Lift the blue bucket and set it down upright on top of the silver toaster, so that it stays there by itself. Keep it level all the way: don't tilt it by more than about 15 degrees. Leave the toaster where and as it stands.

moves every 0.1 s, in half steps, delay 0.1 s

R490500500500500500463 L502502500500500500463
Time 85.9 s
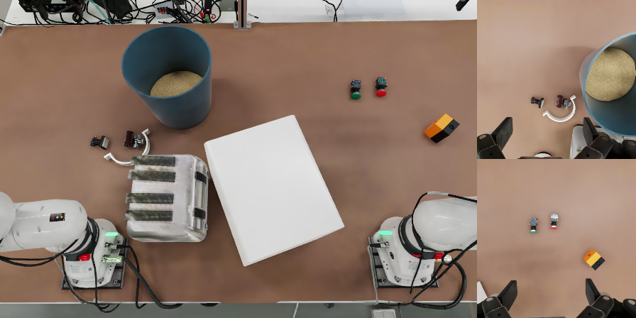C570 R645644399501600502600499495089e634595282 L378651402497600495600503509089e372596288

R480502502502500500463 L504502500502500500463
R452504504504500500463 L510506502502500500464
R426506505506500502481 L516510502504500498480
R386510505510502502500 L524518504506500498500
R358512505512502504500 L530524502508500496500
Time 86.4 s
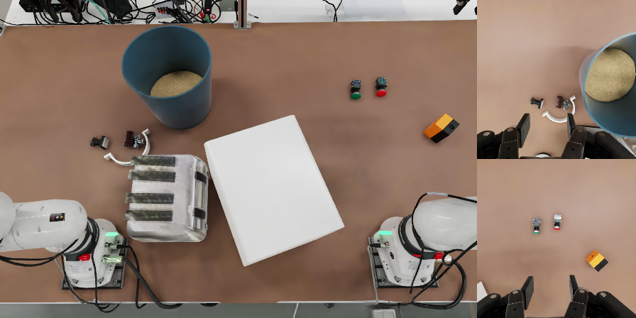C570 R637645401501600503600499496051e633595281 L379652403497600496600503509051e372596288

R334514501514502504500 L534528500510498496500
R322514495516502506500 L536530494510498494500
R318514493516502506500 L538528490512496494500
R318516491516502508500 L536528486512496494500
R322518493516502508500 L534528484512496494500
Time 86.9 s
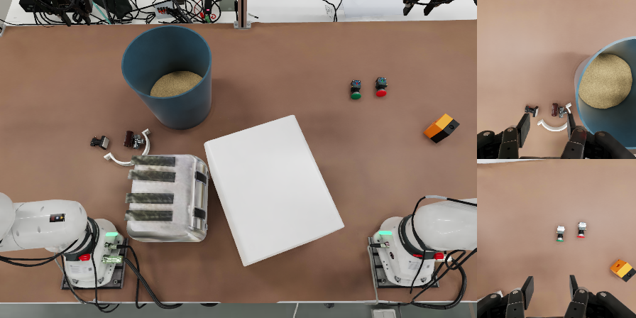C570 R604649404500599511600500498051e630595280 L384658406498600501600502508051e373596286

R324520495516502508500 L534530484512496492500
R326522499516504508500 L532532484512496492500
R326526503514504506500 L530534484512496492500
R326530511514502504500 L528534484512496492500
R328534519514502502500 L528534484512498492500
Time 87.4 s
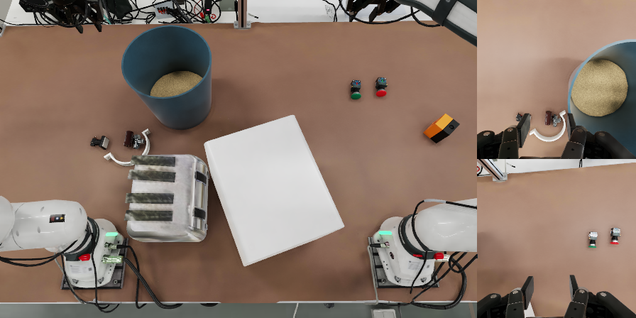C570 R570654402496598521600504498051e625596281 L389665406501600507600499508051e374595282

R326536525514502502500 L526534484512498494500
R324536527514502504500 L526534484512496494500
R322536531514502504500 L524534484512496492500
R320536531514502506500 L524534484512496492500
R318540531514502506500 L520532484512496492500
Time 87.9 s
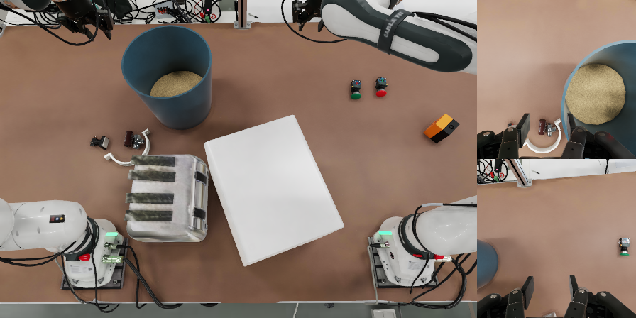C570 R541661403495596529600505500051e619598290 L392672407503599513600496508051e374595279

R318542531514502506500 L520532484512496492500
R318548531514502506500 L520532484512498492500
R316550531514502506500 L520534484514498492500
R316556533514502506500 L518534484514498494500
R316562533512502508500 L518534482512498494500
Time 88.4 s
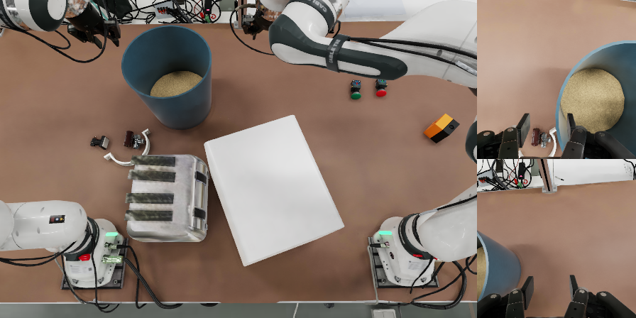C570 R509671405494592538600506501051e607607304 L394680407505598519599493508051e375595277

R326566533512502508500 L516530482512498494500
R336570535512502508500 L514528484512498492500
R362562535512502506500 L512522484510498492500
R382554531512504506500 L510518484508498494500
R416534529510504504500 L508508484506498496500
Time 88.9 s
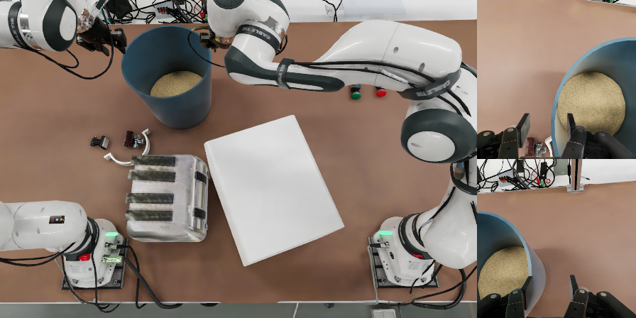C570 R481686406491590543600509503051e590623314 L396688407507597525599491508051e375595276

R440518526508504504500 L510500486506500496500
R466502522506504504500 L508494486506500496500
R484490518504506502500 L508490486504500496500
R494486514504506502500 L508488486
R498486510504504500500 L508488486
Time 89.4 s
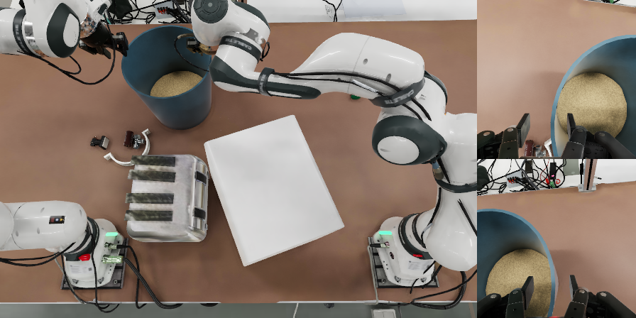C570 R471691409489588545599511503051e582632317 L396690407507596527599491508051e375594275

R498490508 L508488486
R498492506 L506490488
R498494504 L502492490
R498498504 L500496494
hold
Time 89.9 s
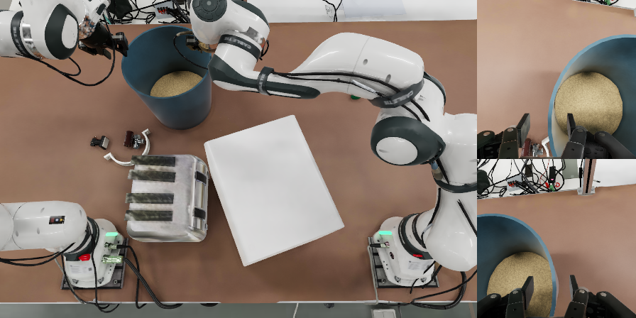C570 R471689410490588547599511502051e582633317 L397689405508596528599489508051e375594273

hold
L500504504
L500502506
L500502506
L500502506
